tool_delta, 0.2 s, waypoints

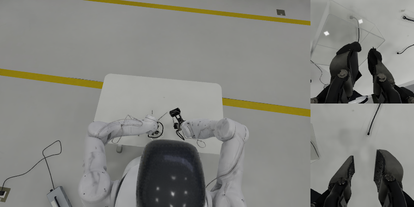R 179 1263 434, -25 86 45, 89 2 45, 29. L 28 1292 398, 18 97 19, 34 -24 91, 10. Camera 1359, 2 91 42, 100 -2 0

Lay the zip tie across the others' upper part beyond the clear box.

R495498494502501495501 L501500500500500500499
